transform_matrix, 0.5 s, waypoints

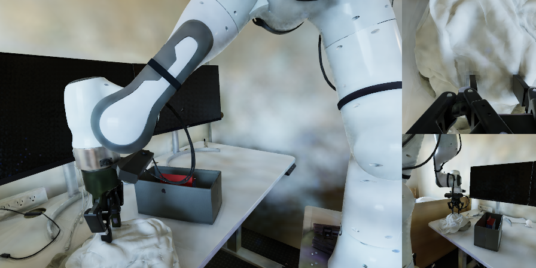R 532 216 125, -1 -1 -100, -42 91 -1, 48. Camera 133 511 458, 44 -86 -24, -89 -45 -4
matrix: -0.906 -0.423 -0.011 0.532 -0.423 0.906 -0.013 0.216 0.015 -0.007 -1.000 0.125; gripper: 0.048

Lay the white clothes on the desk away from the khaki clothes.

matrix: -0.911 -0.413 -0.001 0.537 -0.413 0.911 -0.006 0.223 0.003 -0.005 -1.000 0.094
